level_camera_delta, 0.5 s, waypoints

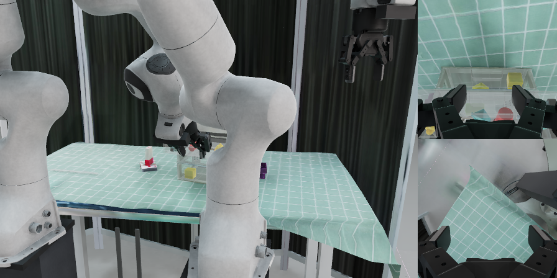R 363 95 882, 1 100 -1, -89 0 -45, 85. L -47 328 1044, 19 82 54, -94 -2 35, 53. Camera 468, 0 26 96, 100 0 0

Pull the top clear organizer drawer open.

R500500500500500500500 L491499488500500499502
